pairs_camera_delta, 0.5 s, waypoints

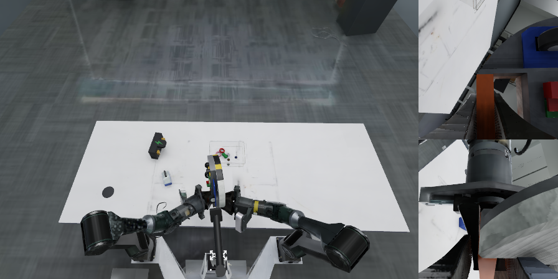R 40 240 860, -94 -11 31, -6 -87 -48, 30. L 19 224 895, 79 -33 51, -6 -88 -47, 13. Camera 1059, -2 -53 -85

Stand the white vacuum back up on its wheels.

R: position x=-2 y=-1 z=+4 rotation rx=+0.6 ry=+1.2 rz=+0.3 grip=+1 | L: rotation rx=-0.1 ry=-0.3 rz=-0.5 grip=-13
